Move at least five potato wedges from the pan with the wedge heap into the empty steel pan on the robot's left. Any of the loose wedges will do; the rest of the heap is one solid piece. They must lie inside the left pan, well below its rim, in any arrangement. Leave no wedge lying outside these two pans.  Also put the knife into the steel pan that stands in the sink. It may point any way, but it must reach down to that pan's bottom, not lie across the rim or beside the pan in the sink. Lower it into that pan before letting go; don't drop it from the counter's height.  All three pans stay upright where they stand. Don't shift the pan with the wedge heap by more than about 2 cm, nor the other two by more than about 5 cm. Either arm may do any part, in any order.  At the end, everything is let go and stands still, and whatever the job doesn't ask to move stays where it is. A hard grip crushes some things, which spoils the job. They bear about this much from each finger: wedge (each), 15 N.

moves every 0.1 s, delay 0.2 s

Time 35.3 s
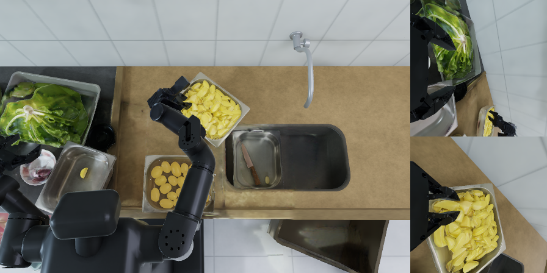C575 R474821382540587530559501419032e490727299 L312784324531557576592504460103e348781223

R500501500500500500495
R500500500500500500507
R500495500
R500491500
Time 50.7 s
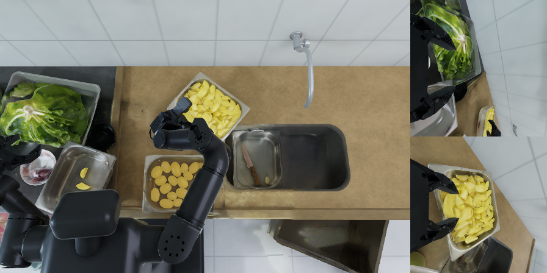C575 R482815361546580538563500422075e504716298 L312784324531557576592504460104e348781223

R500492502
hold
hold
hold
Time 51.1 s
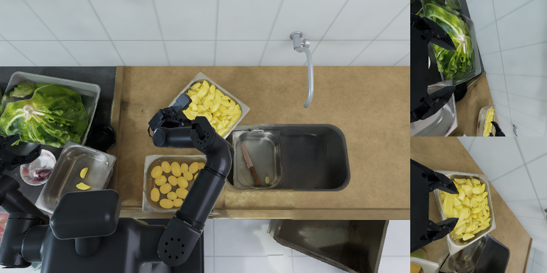C575 R482808361546580539563501422075e506710298 L312784324531557576592504460104e348781223

R488497494500493500500
R474496489500487500500
R468496486499484501500
R467495487500483501500
R468495487500483501500
R468496486500483500500
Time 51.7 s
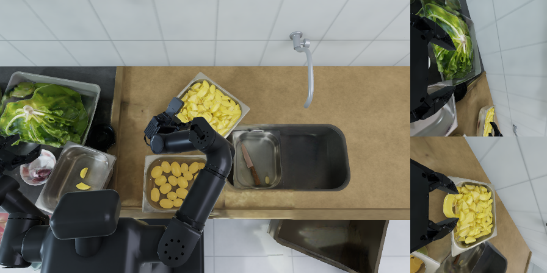C575 R472806357538580546576501435075e506708298 L312784324531557576592504460104e348781223

R467495486500484500500
R467496485500484501500
R467496486500483501500
R468496485500483501500
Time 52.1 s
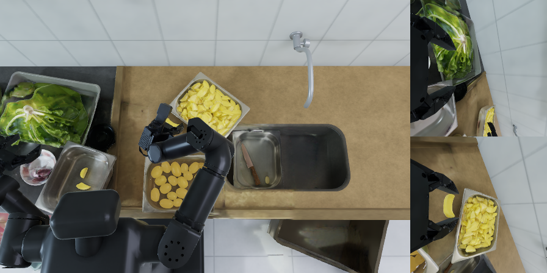C575 R460805352527581552588502452075e505705298 L312784324531557576592504460104e348781223

R467495484500483501500
R468496483500483500500e491489502
R468496483500483500500
R469496483500483500500
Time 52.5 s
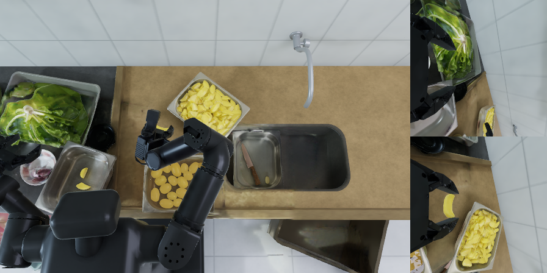C575 R445803345510581558597504478075e503701298 L312784324531557576592504460104e348781223

R470497483500483501500
R470497482500483501500
R470497481500483501500
R470497480500483501500
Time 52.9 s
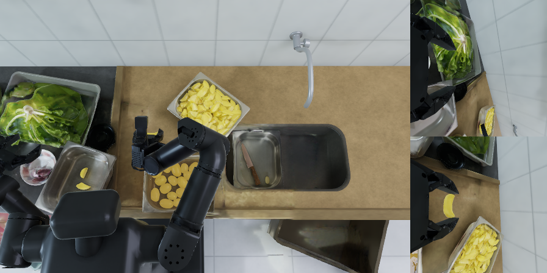C575 R432802338495581558600505502075e500698299 L312784324531557576592504460104e348781223

R471498480500483500500
R471498479500483500500
R471498479500483501500
R471498479500483501500e495500501
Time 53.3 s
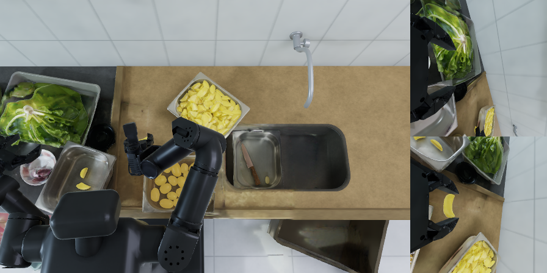C575 R420801329480581555596506527075e497695300 L312784324531557576592504460104e348781223

R472498478501484500500e495502501
R471498477500484501500
R471500476499483501500
R472498478500483501500
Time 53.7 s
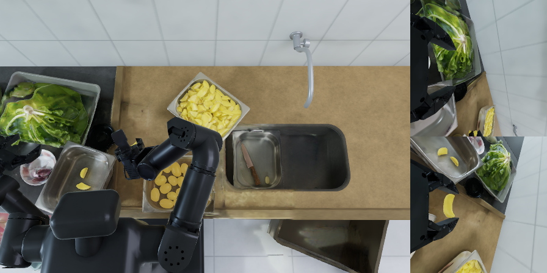C575 R408800320467581549587507549074e494694300 L312784324531557576592504460104e348781223

R473498478501484501500e494503502
R473498477501484501500e495507502
R473500475499484501500
R473500476500484501500
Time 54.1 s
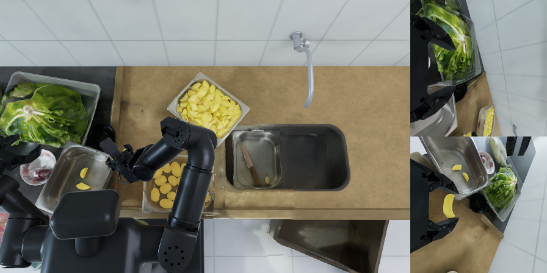C575 R398800312456580540574507567074e491693301 L312784324531557576592504460104e348781223

R473499477501484501500e490506502
R474499476500484501500e493510502
R472502475499485502500
R471504477500485502500
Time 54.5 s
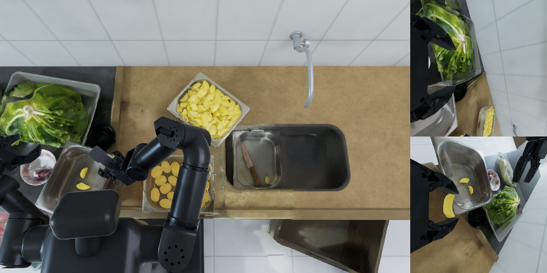C575 R386800300446580527554508584074e485695302 L312784324531557576592504460104e348781223

R472510479500486501500
R472514483500488500500e485526503
R473519487500490500500e487535503
R471522489499493502500
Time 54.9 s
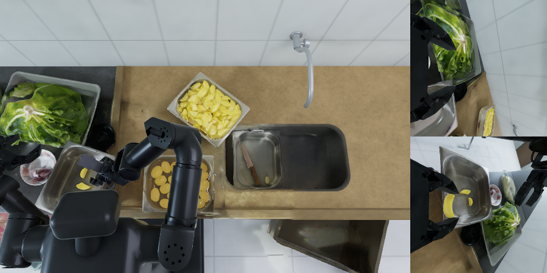C575 R375802291441579515535509593074e478698302 L312784324531557576592504460104e348781223

R475526494499496501500
R479529497
R480531501e493547495
R479531500e498556491
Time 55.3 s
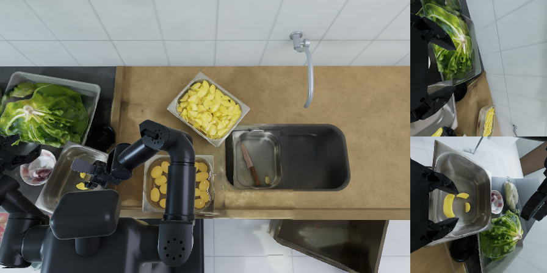C575 R365812289439579510526509596074e472711302 L312784324531557576592504460104e348781223

R479530500
R480530500
R480528499
R480526498
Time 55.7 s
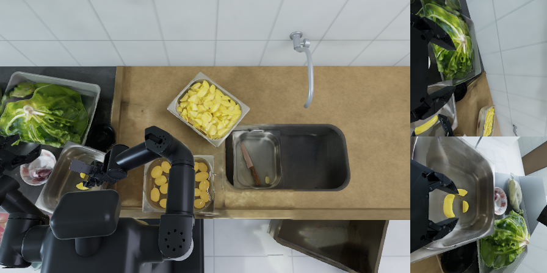C575 R357824291439579510526507596074e470730298 L312784324531557576592504460104e348781223

R487515496497501501514
R495505493496501501511
R498499498499500500508
hold
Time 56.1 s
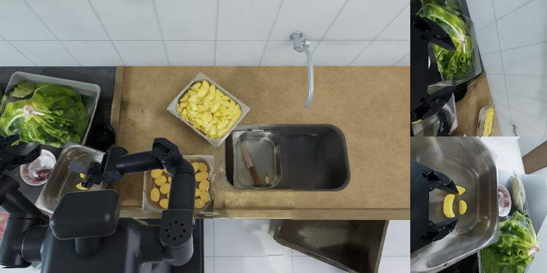C575 R352832290439579509526509596079e469747290 L312784324531557576592504460104e348781223

hold
hold
hold
R504484498
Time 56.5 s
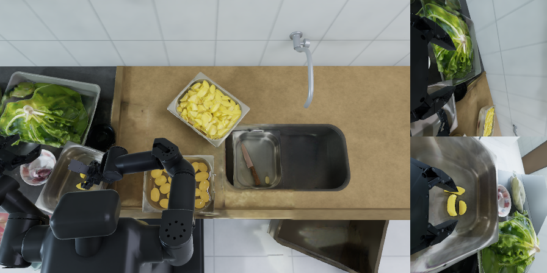C575 R352832290439579508526510596085e469747291 L312784324531557576592504460104e348781223

R510468498
R514452500501500501495
R517446500501500501495
R517443499501499501494
R517443500501499501494
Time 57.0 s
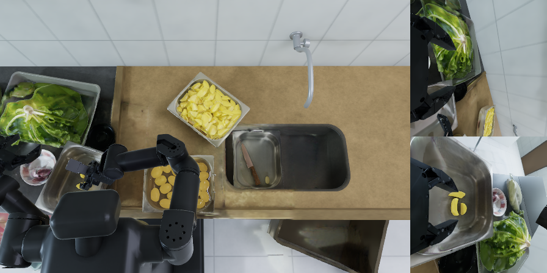C575 R356819288440579508526510596083e475743294 L312784324531557576592504460104e348781223

R517443501501500501494
R517443501502500500494
R509465502502500500494
R502487503502500501494
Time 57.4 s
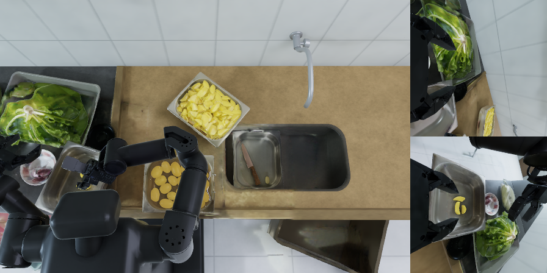C575 R364797287439579508526511596076e482733298 L312784324531557576592504460104e348781223

R502499501500500500494
R501500500500500500494
R501500501500500500494
R501500501500500500494
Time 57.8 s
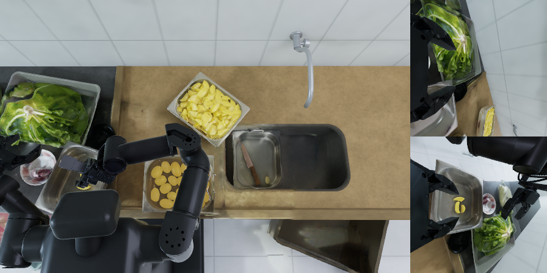C575 R365791287439579509526509596070e484729299 L312784324531557576592504460104e348781223

R501500501500500500494
R500500500500500500494
R500499500500500500495
hold
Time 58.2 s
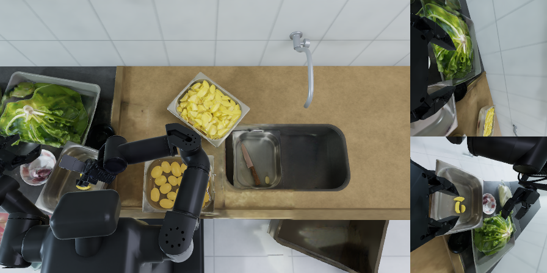C575 R365791287439579509526509596063e484729299 L312784324531557576592504460104e348781223

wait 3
R500500501e501499500
R501501504499502500500e502499500
R502503508498505501500e504498500
R503506514498509501500e506496501
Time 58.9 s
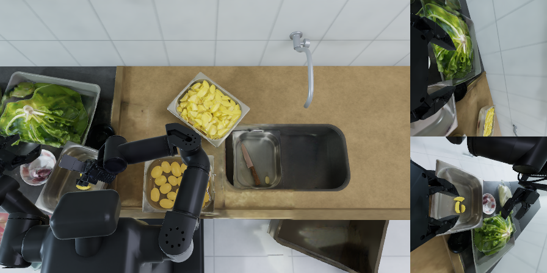C575 R365790288439579509526510596060e484729299 L312784324531557576592504460104e348781223

R506509518498511500500e506495501
R509511522498513500500e507494501
R513513529497517500500e509493501
R518514534497519499500e511492501
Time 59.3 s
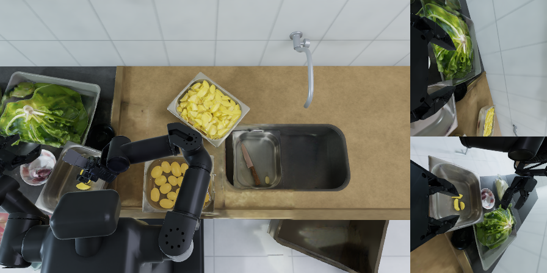C575 R366792292439578513536513592060e486728300 L312784324531557576592504460104e348781223

R524516540498521499500e512491500
R530517546498524499500e513491500
R539520549498526498500e514490499
R547520553499528497500e514490499
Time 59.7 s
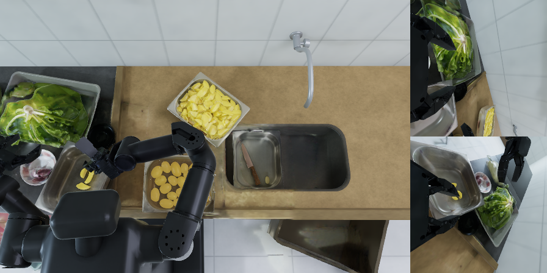C575 R372796306444578526560517578060e490725300 L312784324531557576592504460104e348781223

R557520554500529496500e515489499
R565518554501530496500e515489498
R574517552501531495500e515489498
R581515548502532495500e515489497
